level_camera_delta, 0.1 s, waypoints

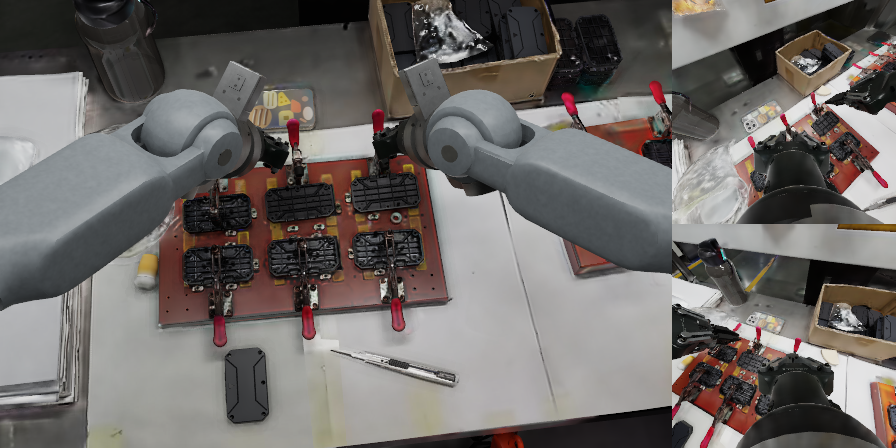R 65 937 581, -26 82 51, 89 0 45, 0. L -77 926 559, 25 84 49, 87 4 -50, 13. Camera 1063, 0 90 43, 100 0 0

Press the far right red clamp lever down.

R500499500500500500500 L514508510502479497489
